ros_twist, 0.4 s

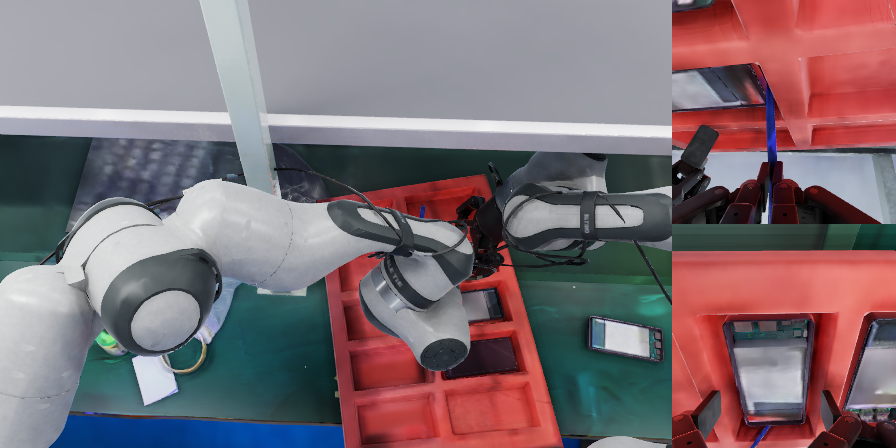R 503 -221 35, -12 43 -89, -98 -18 5, 84. L 526 -149 81, 84 2 -54, -3 100 -1, 8. Camera -27 -21 1130, 47 3 -88, 5 -100 -1

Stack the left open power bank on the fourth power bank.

right_twist: {linear: {x: -0.001, y: 0.001, z: -0.002}, angular: {x: 0.00, y: 0.00, z: 0.00}}
right_gripper: {position: 0.084}
left_twist: {linear: {x: 0.004, y: -0.001, z: -0.007}, angular: {x: -0.31, y: 0.01, z: 0.19}}
left_gripper: {position: 0.000}
